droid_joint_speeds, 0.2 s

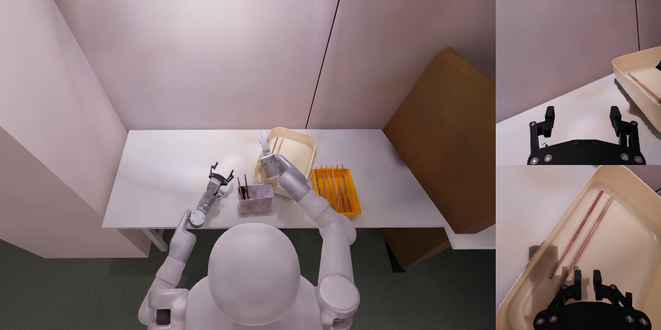R joints 66 16 -60 -69 93 62 -66, 651 -132 116, 65 -16 -75, 16 -93 33, 15. L joints -13 23 26 -94 -11 2 -1, 588 97 137, 90 -43 8, -39 -88 -26, 69. Camera -81 16 1206, 54 -2 -84, -4 -100 0

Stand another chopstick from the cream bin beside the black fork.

[-0.07, -0.29, 0.31, 0.43, 0.38, -0.31, -0.49, 0.78, 0.00, 0.00, 0.00, 0.00, 0.00, 0.00, 0.00, 0.00]
